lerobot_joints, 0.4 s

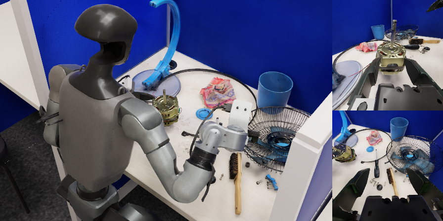R joints -8 -46 -48 -40 9 80 77, 236 -265 188, 71 37 -61, 42 -91 -6, 82. L joints 11 1 7 -31 7 7 -57, 227 55 97, 67 -73 -16, -74 -66 -9, 55. Camera -477 -667 992, 54 50 -67, 68 -73 0
{"right_j1.pos": -7.9, "right_j2.pos": -46.2, "right_j3.pos": -47.6, "right_j4.pos": -39.7, "right_j5.pos": 8.9, "right_j6.pos": 80.3, "right_j7.pos": 77.2, "right_grip.pos": 100, "left_j1.pos": 11.1, "left_j2.pos": 0.7, "left_j3.pos": 6.7, "left_j4.pos": -31.4, "left_j5.pos": 7.2, "left_j6.pos": 7.0, "left_j7.pos": -57.4, "left_grip.pos": 67}

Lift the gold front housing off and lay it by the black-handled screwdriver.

{"right_j1.pos": -7.9, "right_j2.pos": -46.2, "right_j3.pos": -47.6, "right_j4.pos": -39.7, "right_j5.pos": 8.9, "right_j6.pos": 80.3, "right_j7.pos": 77.2, "right_grip.pos": 100, "left_j1.pos": -2.9, "left_j2.pos": 11.6, "left_j3.pos": 13.9, "left_j4.pos": -46.2, "left_j5.pos": -1.0, "left_j6.pos": 35.0, "left_j7.pos": -69.7, "left_grip.pos": 16}
